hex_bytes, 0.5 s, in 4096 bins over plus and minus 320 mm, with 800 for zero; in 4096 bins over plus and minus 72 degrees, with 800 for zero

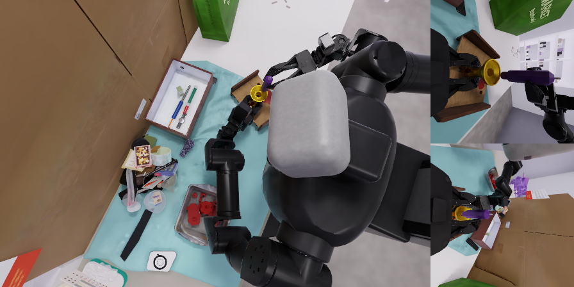R 188 847 371, -89 28 -36, -37 -1 93, 27. L 172 992 365, 55 39 74, 80 0 -60, 20. Camera 1059, 0 98 18, 100 0 0

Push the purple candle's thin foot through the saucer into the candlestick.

7607FF875800800800FFF800800800800800800FFF
